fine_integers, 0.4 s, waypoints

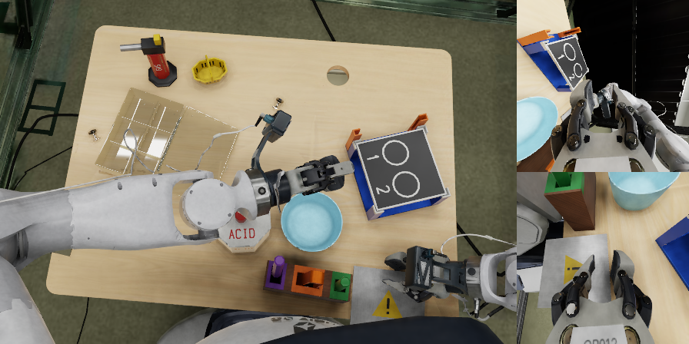R 247 -188 24, 4 83 -56, 99 -10 -8, 28. L 393 -72 202, 39 -90 -20, -10 -25 96, 31. Camera 125 50 1030, 29 2 -96, 8 -100 0
24667,-18832,2383,-17374,-14988,-8397,2804,39254,-7185,20151,17787,1961,4377,3126

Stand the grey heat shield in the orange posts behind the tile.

24558,-18616,4377,-17393,-14909,-8246,2844,39279,-7173,20132,17790,1972,4379,3212
